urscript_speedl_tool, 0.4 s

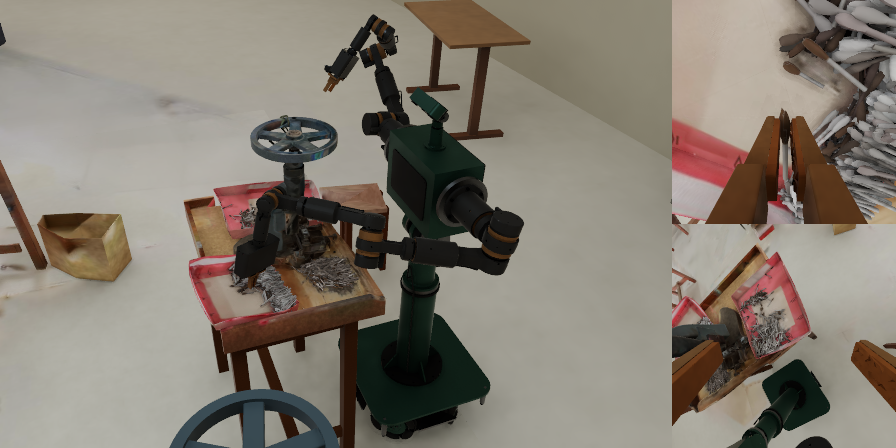R -26 817 2081, -55 81 -19, 21 36 91, 72. L -255 1160 1376, -21 98 -7, 59 18 78, 5. Camera 1243, 0 56 83, 100 0 0

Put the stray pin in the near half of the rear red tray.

speedl(in_tool([0.000, 0.000, 0.000, 0.00, 0.00, 0.00]), a=5) # right
rq_move(0) # right
speedl(in_tool([-0.004, 0.007, 0.028, 0.00, 0.00, 0.00]), a=5) # left
rq_move(255) # left
